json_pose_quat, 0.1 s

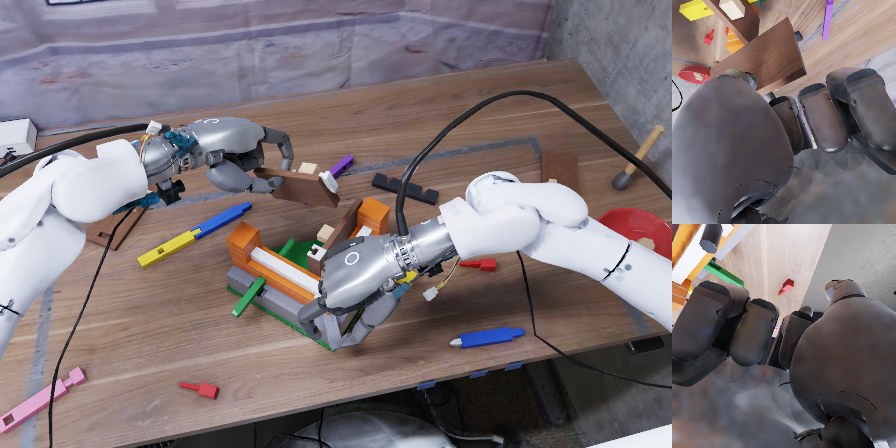R 329 32 178, -25 31 -92, -47 -87 -17, 24, tips -31 -141 247, -30 -175 249, -8 -135 151, 11 -139 143, 32 -146 135. L 558 54 270, -14 -58 -80, 87 -46 17, 8, tips -18 158 235, -18 172 236, 0 141 147, 18 144 139, 35 150 128. Camera 48 86 883, 55 -12 -83, -21 -98 0
{"right": {"position": [0.329, 0.032, 0.178], "rotation": [0.127, -0.953, 0.223, 0.160], "gripper": 0.024, "thumb": [-0.031, -0.141, 0.247], "index": [-0.030, -0.175, 0.249], "middle": [-0.008, -0.135, 0.151], "ring": [0.011, -0.139, 0.143], "little": [0.032, -0.146, 0.135]}, "left": {"position": [0.558, 0.054, 0.270], "rotation": [0.227, 0.825, 0.470, -0.215], "gripper": 0.008, "thumb": [-0.018, 0.158, 0.235], "index": [-0.018, 0.172, 0.236], "middle": [0.000, 0.141, 0.147], "ring": [0.018, 0.144, 0.139], "little": [0.035, 0.150, 0.128]}}

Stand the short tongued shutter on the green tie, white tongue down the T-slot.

{"right": {"position": [0.328, 0.034, 0.154], "rotation": [0.126, -0.952, 0.223, 0.169], "gripper": 0.025}, "left": {"position": [0.560, 0.062, 0.254], "rotation": [0.177, 0.855, 0.456, -0.173], "gripper": 0.000, "thumb": [-0.019, 0.157, 0.236], "index": [-0.018, 0.173, 0.236], "ring": [0.018, 0.145, 0.138]}}
